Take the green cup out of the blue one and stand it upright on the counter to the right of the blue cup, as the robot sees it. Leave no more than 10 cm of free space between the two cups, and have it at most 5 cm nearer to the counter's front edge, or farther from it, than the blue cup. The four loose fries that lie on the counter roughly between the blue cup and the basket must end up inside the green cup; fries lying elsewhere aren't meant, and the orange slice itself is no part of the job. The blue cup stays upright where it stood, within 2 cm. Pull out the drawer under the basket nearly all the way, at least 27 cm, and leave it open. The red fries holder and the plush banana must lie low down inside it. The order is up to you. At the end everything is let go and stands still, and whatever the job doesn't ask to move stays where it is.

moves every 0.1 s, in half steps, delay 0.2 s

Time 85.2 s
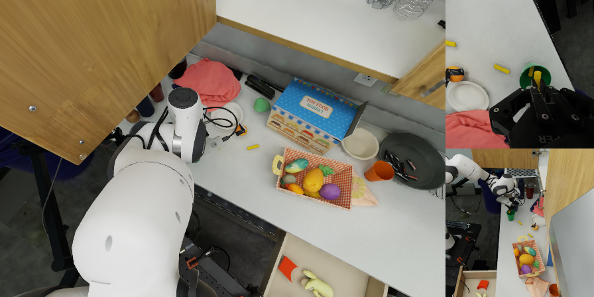C567 R471688329494600504413497451012e475561224

R492520518504492503490
R496516518504496503490
R499512519
R501510518
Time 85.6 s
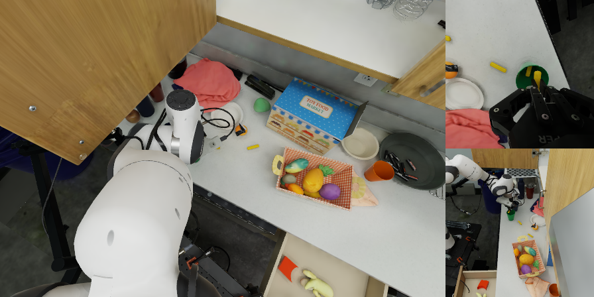C567 R469690329494600504416497447013e475562225

R501510518
R501510518
R502510515
R502508512
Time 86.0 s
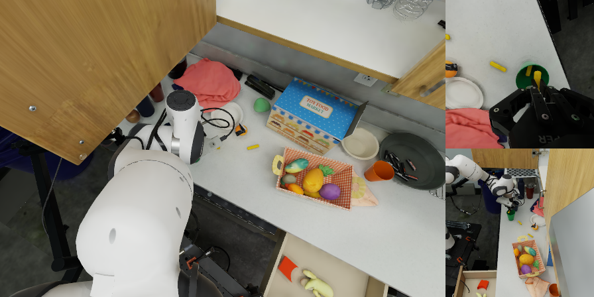C567 R469691329493600505416497446013e476562225

R501504511
R500498509
R499496507
R500496504
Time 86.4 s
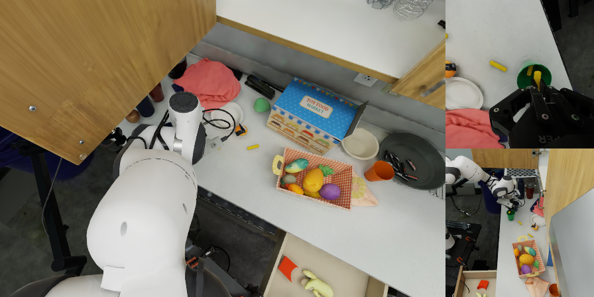C567 R469692330492600506416496446013e477563226

hold
hold
R503500496
R503500496
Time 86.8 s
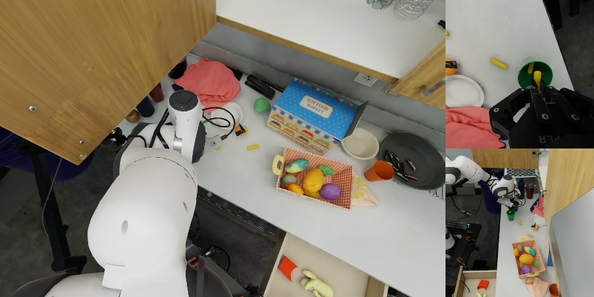C567 R468692332492599506416497446013e477563226

R503500496
hold
hold
hold
hold
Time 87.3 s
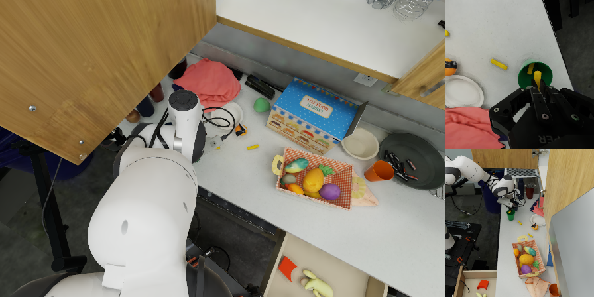C567 R469692331492600506416497446013e477563226

R502518499
R501536497
R503552496
R502562499
R503566501
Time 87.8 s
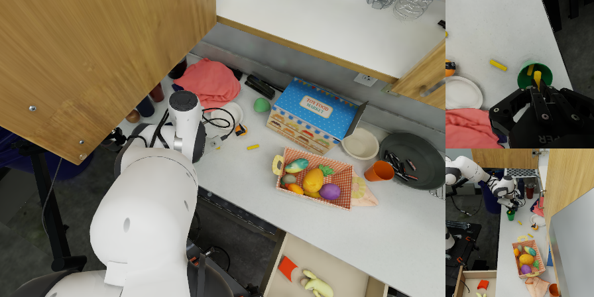C567 R469693331493600505416496445013e477564227

R503566501
R501546502
R501526502
R499502503
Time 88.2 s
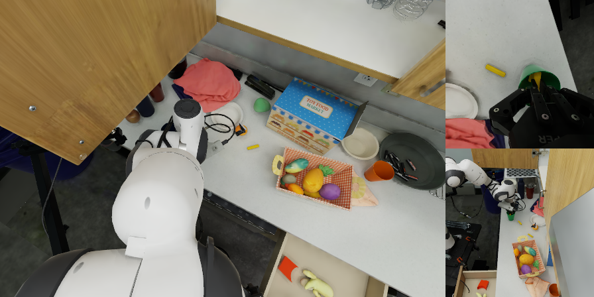C567 R469703330492600504416495445013e479567232

R497488504
R497486504505502497514
R498488501505502497512
R497488499503502498512
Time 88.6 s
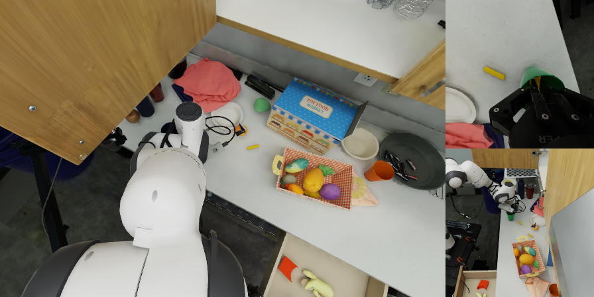C567 R469705330492600504416495445013e479568233

R499490498
R499490498
R499490498
R499490498
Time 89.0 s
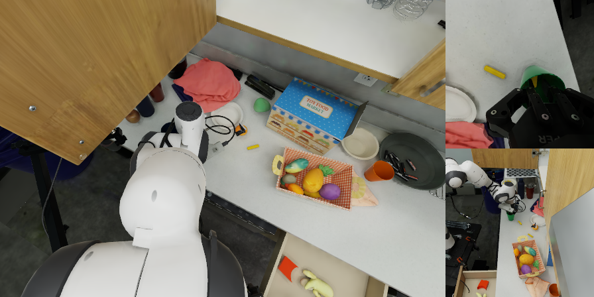C567 R469705331492600504416495445025e479568233

R500492496
R499494494
R500498491
R500502491
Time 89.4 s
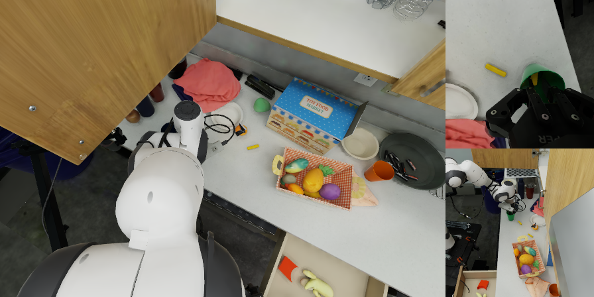C567 R469703332493600506416497446025e478568233

R501466493
R501430497
R509404504500492500500
R515390506497484499500
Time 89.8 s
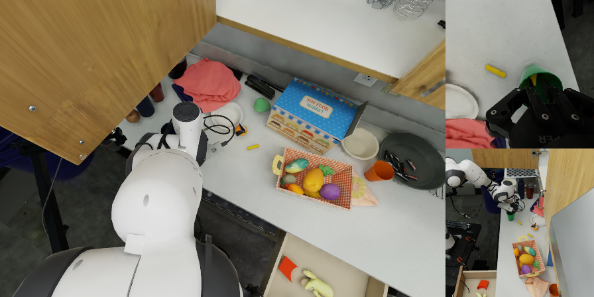C567 R469703331493600506416497446025e478567232

R528416514497468499500
R542450522496456500500
R552482533494448501507
R556502540494444501507
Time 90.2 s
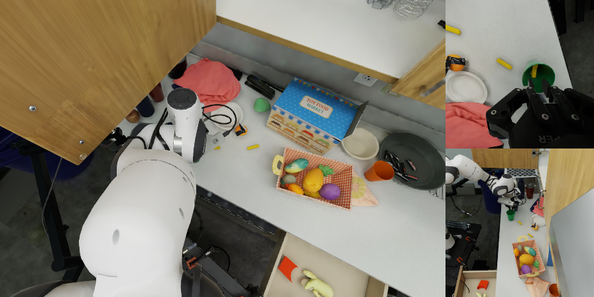C567 R472688331496600507421501439025e476562225

R556510547494440501510
R553516551494440501500
R548524549494440501507
R542530547495440498500
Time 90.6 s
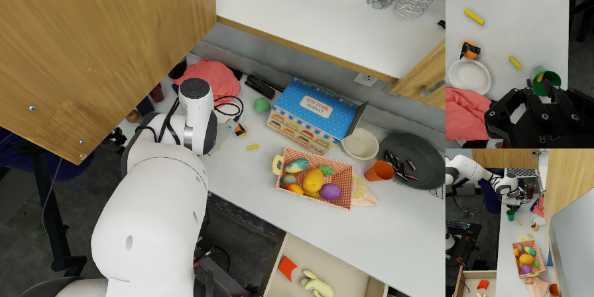C567 R481685334497600505439502420033e479562225

R539550545495438498500
R535568542495438498500
R524588535494442501500
R515600531494448501500
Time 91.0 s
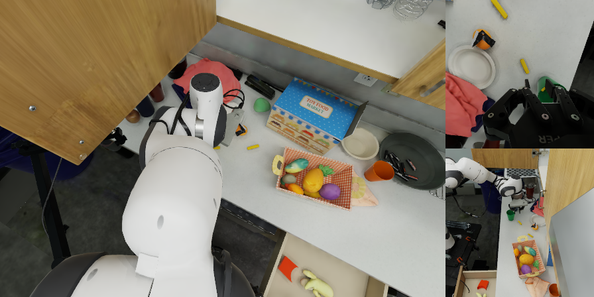C567 R488688338500600503465502406038e482566230

R508598527497456502500
R504590528499462503500
R501576527499468503500
R502560524499472503500
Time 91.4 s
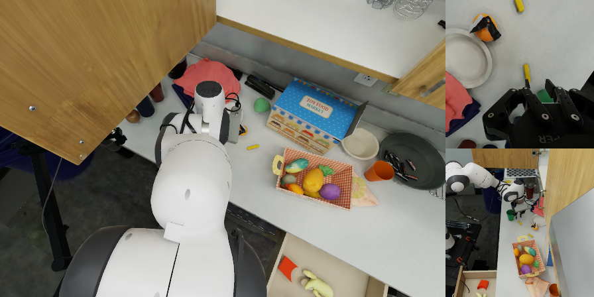C567 R490700338501600500488500401038e485572237

R502548524500478504500
R502534524500484504500
R501530522500488504500
R503530521500492504500
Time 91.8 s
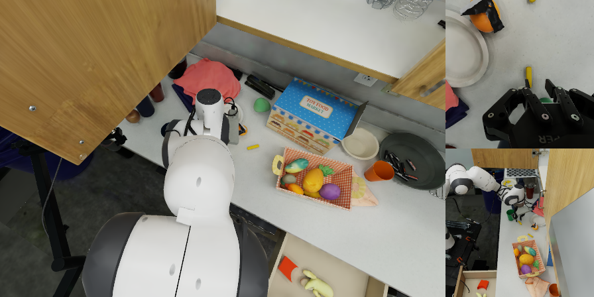C567 R490708339502600499499499400038e487576241

R503532521500494504500
R503534521500494504500
R503536521502494503500
R504536520502494503500
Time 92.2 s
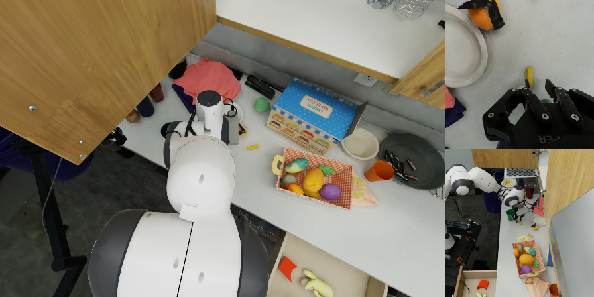C567 R490710339502600499501499400038e487577241

R504530520
R505524518
R506518519
R508514518
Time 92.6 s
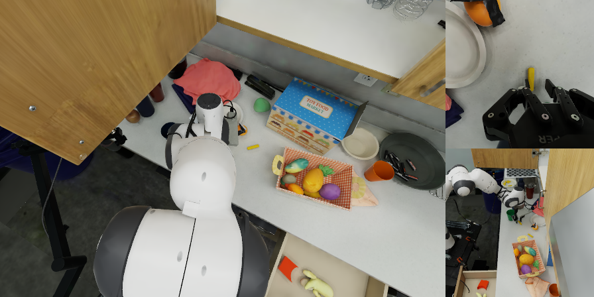C567 R489713339501600500502500400038e488579243

R508514518
R508514518
R506514515
R504514511
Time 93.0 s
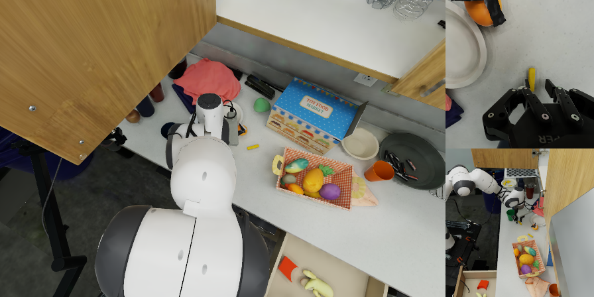C567 R490714340501600500503500400038e488579243

R499508507
R495502503
R495496498
R495494496
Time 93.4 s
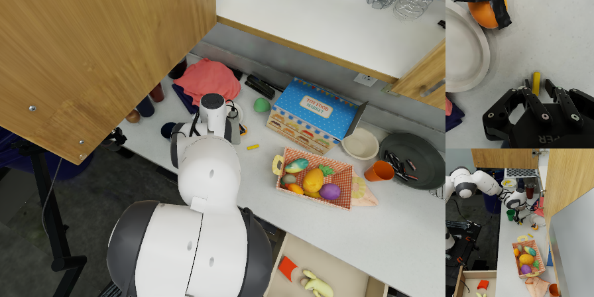C567 R491716342500600501504501400038e490582245

R499494494
R501494493
R502494492
R502494495
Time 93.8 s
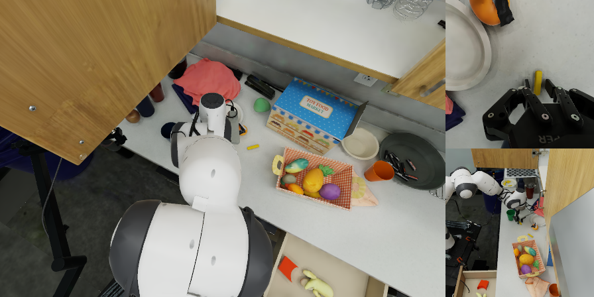C567 R490716342500600501504501400038e490582245

R502494495
R502494495
R502496495
R500498496
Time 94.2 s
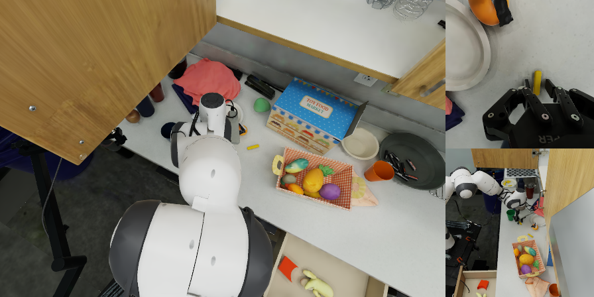C567 R490716342500600500504500400038e490582245

R500500496
R500500496
R500502496
R500500496
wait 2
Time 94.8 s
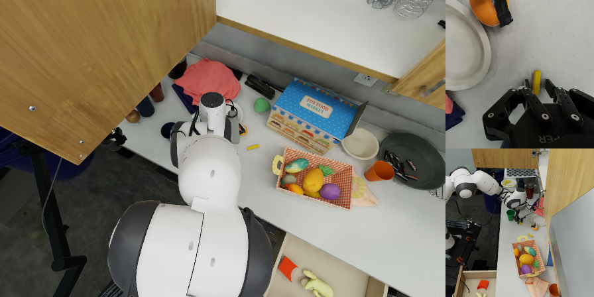C567 R490715342500600500504500400038e490582245

hold
hold
hold
hold
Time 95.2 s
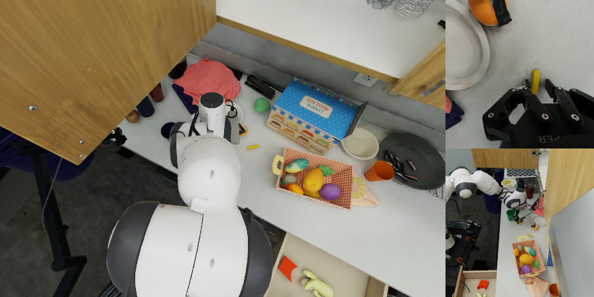C567 R490715341500600500504500400038e490582244

R501504502
R498506501
R498506501500502500473
R497504504500502500473
R497504504500502500474
R497504504500502500489
R497504504
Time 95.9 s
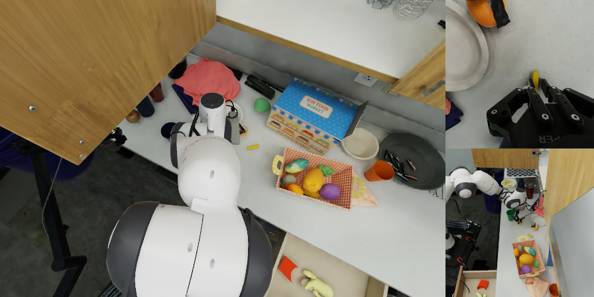C567 R490715341500600500504500400017e490581244

R497504504
R497502504
R497502504
R497502504
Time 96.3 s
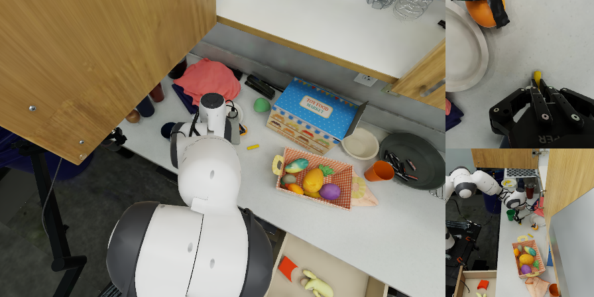C567 R490715341500600500504500400012e490581244

R498502505
R498502505
R498502505
R500502504
R500502504
R500502504
R500502504
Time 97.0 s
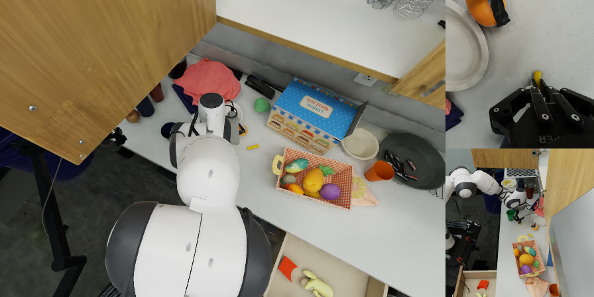C567 R490715341501600500504500400012e489582244

R500502504
R499502503
hold
hold
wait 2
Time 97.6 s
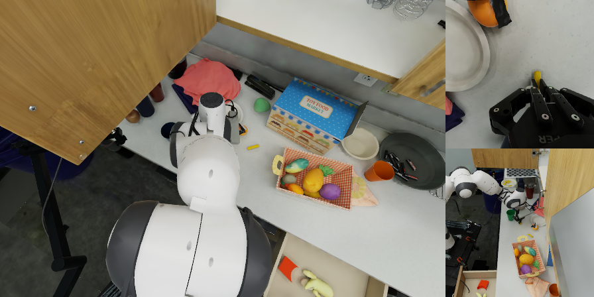C567 R490715342500600500503500400012e489582245

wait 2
R499474498500500500488
R499446498500500500488
R499406498500500500488
R499368494
R496342489
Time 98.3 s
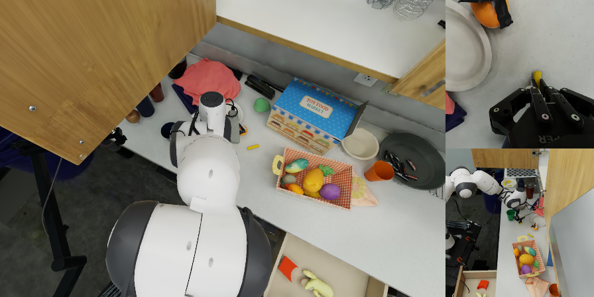C567 R491714343500600500503500400012e489581244

R495332482
R470370466502494503490
R447414449505494509490
R448458447505494509490
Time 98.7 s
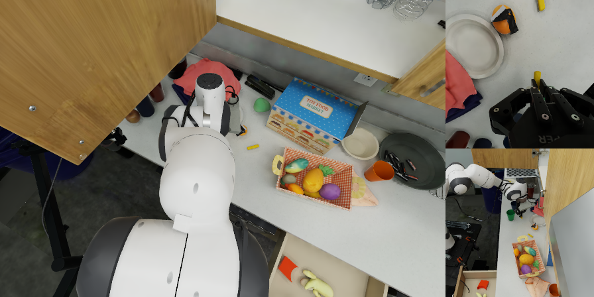C567 R490695344501600500501500400012e486574238

R444494437504494507490
R451508440505494504490
R454512446505496504490
R458508450506496503490
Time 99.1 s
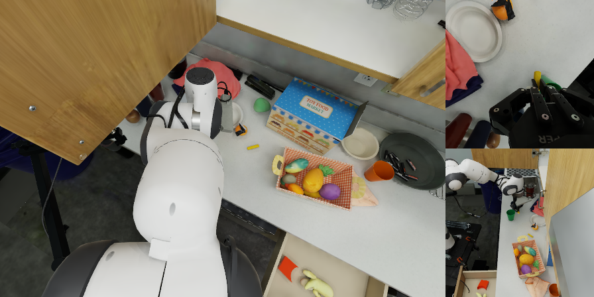C567 R481689340497600502503502400012e483568233

R472498458505498502490
R479492462
R482490464
R482488467504500500490
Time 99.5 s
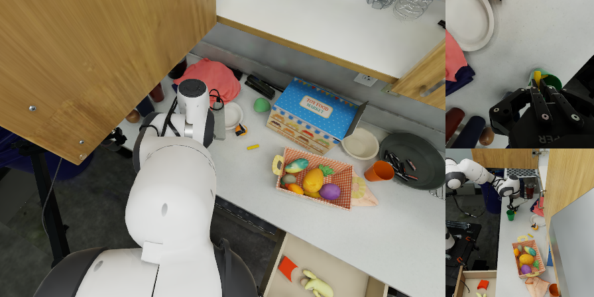C567 R475692337495600503504503400012e482567232

R483490469
R483490470
R483490470504500500490
R483490470
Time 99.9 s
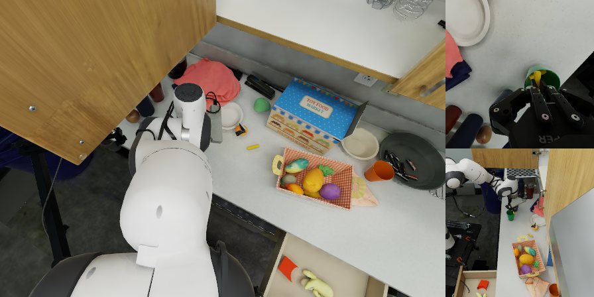C567 R471693334494600504505504400012e481566231

R487488473
R493486474
R497482479
R498482480
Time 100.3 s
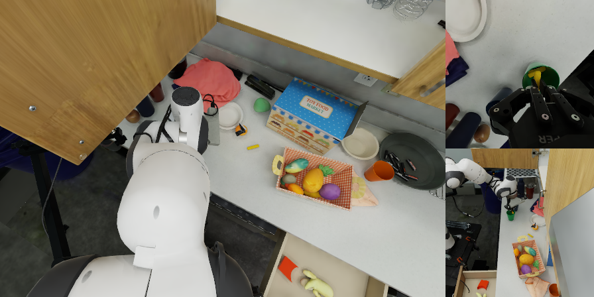C567 R469694333493600504505505400012e481566230

R498482480
R498482480
R499484482
R501488486
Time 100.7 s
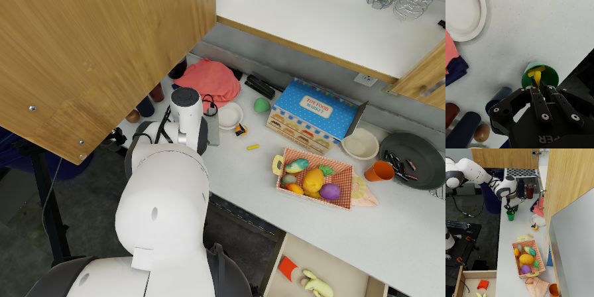C567 R469694333494600505505505400012e481565229

R502492492
R503500496
R503504501
R503506505
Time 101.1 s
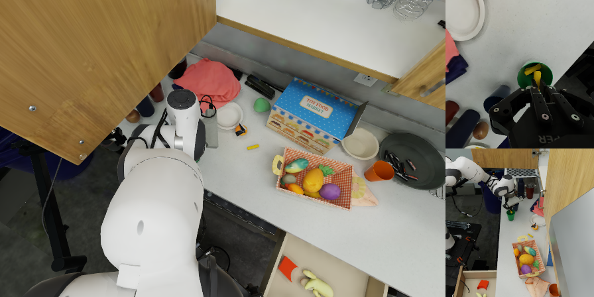C567 R469692330495600506505506400012e479563226

R501504506
R499504507
R497504506
R497504506
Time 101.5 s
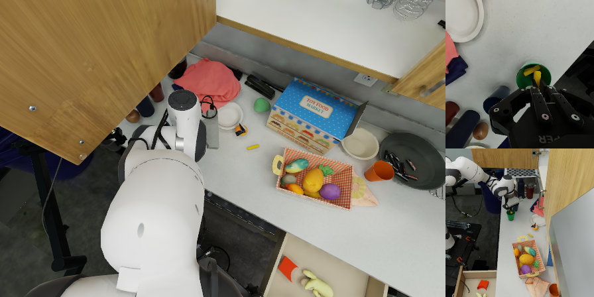C567 R469692330495600506505506400012e480563226

R497504506
R499504507
R499504507
R499502507
R501502506
R500500504
hold
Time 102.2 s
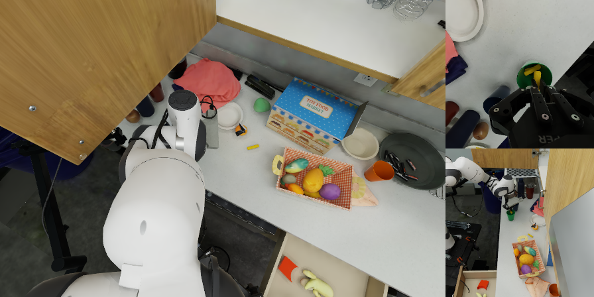C567 R469692330494600506505506400012e480563227

hold
hold
hold
hold
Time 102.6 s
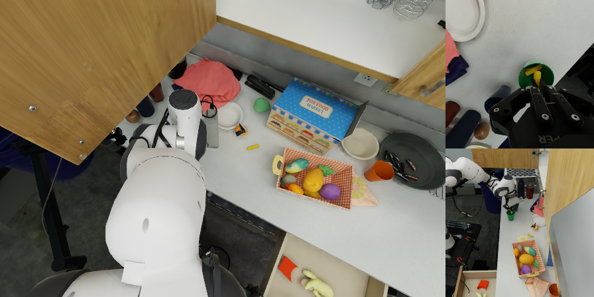C567 R469692331494600506505506400012e480564227

R501516497
R501532497
R501548497
R502560499
R504564500
R508566498
R509546500
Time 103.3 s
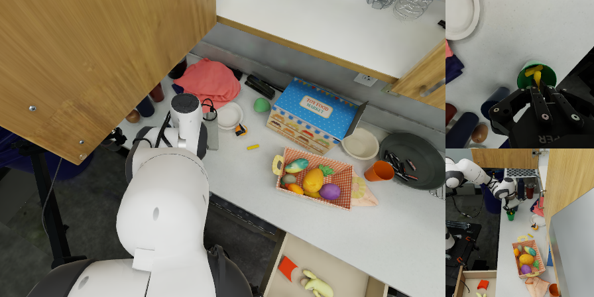C567 R468698331492600505504506400012e481566230

R506528499
R505506502
R505490502
R507488501502500495514
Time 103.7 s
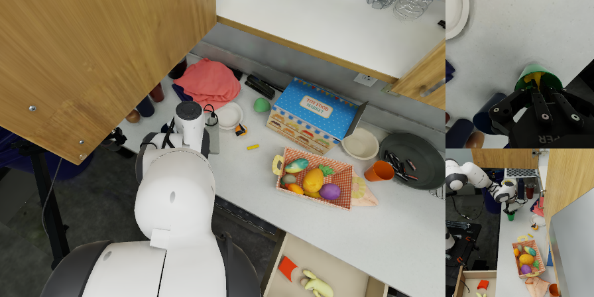C567 R468705330491600505505505400012e483569233

R507490501502500495512
R507492496502500495512
R507492496502500495505
R507492496
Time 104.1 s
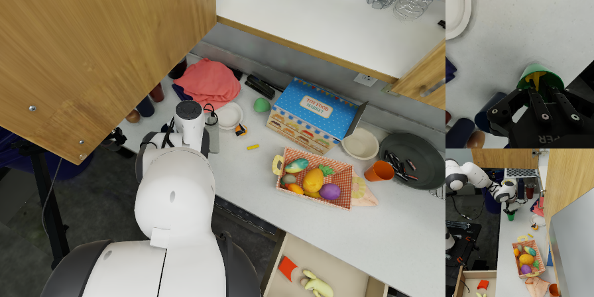C567 R468704331491599505505506400022e483569234

R507492496
R507492496
R506494494
R503496494
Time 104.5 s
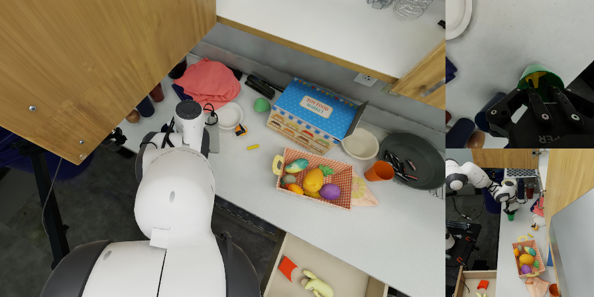C567 R468704331492599505505506400024e483569234

R502498492
R502500492
R501468493
R501434497
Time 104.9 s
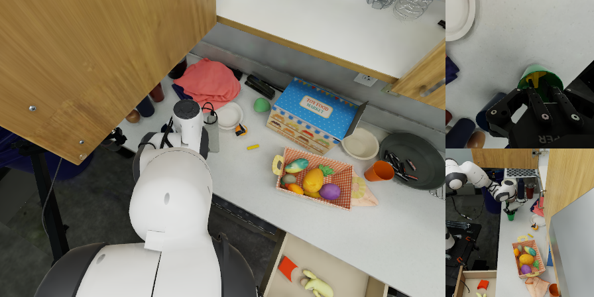C567 R469703331494600506505506400024e482568233

R522406502499498498500
R539388501496496497500
R563412506495494496508
R580444513495490496508
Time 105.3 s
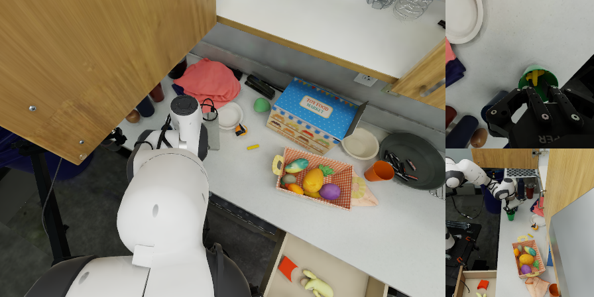C567 R470698331496600507505507400024e481566230

R590478518496488497508
R570502518496488500500
R573512521495486498506
R576516526495486496506
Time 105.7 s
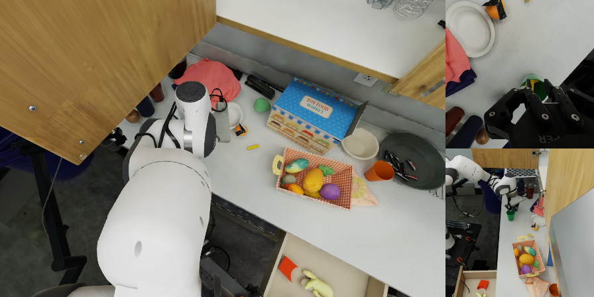C567 R481685332501600507508507401033e480561223

R586518532494484494505
R569520530494486497500
R569532530495488498500
R572542531495488498500
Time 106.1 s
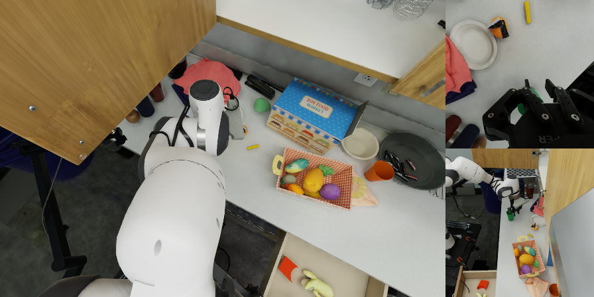C567 R492685332505600507512506401039e482562224

R582552532495486496500
R566546532495488498500
R565554535497488499500
R566560537497488499500
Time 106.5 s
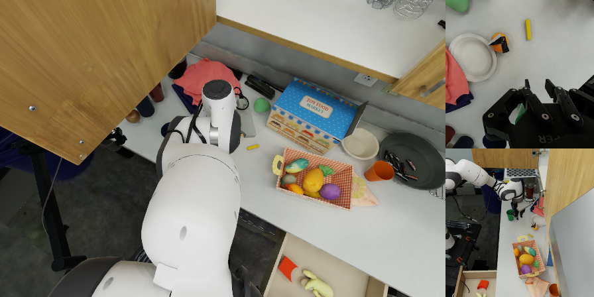C567 R503688334509599505516504401038e485565227

R576568538499488498500
R562560534500490500500
R565564535499490498500
R568564536499488498500
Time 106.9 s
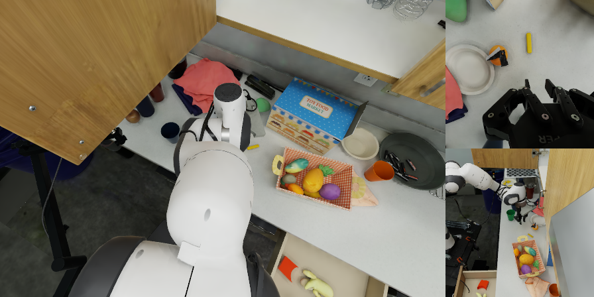C567 R514695336513599504520502402038e489569232

R573566537498488497500
R562558534499488498500
R557558532500490500500
R549554530498490501500
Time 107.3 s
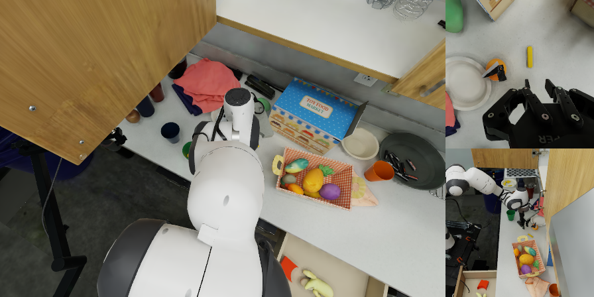C567 R523701338516599504524501403038e493574236

R545550528498492501500
R542546527498492501500
R534540524500492500500
R526540522501494502500
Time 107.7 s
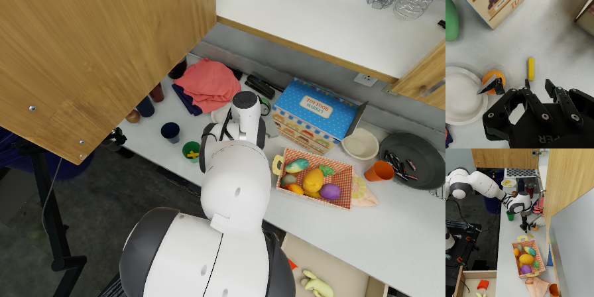C567 R529706340518598504526500403038e495579239

R518540520499494503500
R514540517500494504500
R514540517500494504500
R516540516500496504500
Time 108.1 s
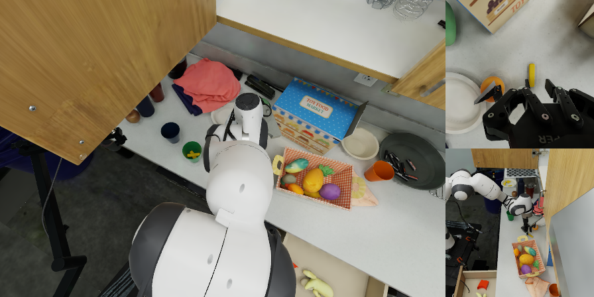C567 R532709341518598505527499404038e497581241

R516538516
R513532516
R511528517
R510524515
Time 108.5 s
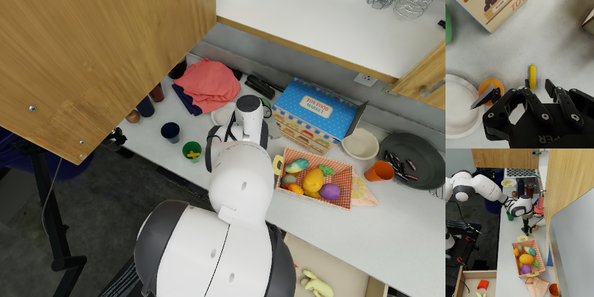C567 R532712341518598505527500404038e497583242

R510522515
R510522513
R510522513
R509522511
